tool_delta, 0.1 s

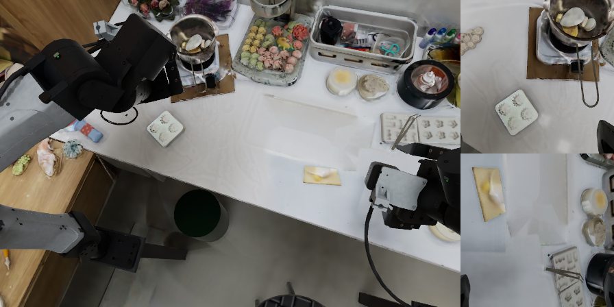R 225 578 152, -27 76 59, 27 -53 80, 97. L -223 497 333, -13 79 61, 98 0 21, 98. Camera 742, -12 94 33, 99 12 0

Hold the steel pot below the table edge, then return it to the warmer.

R500500500500500500501 L499501501500499500501
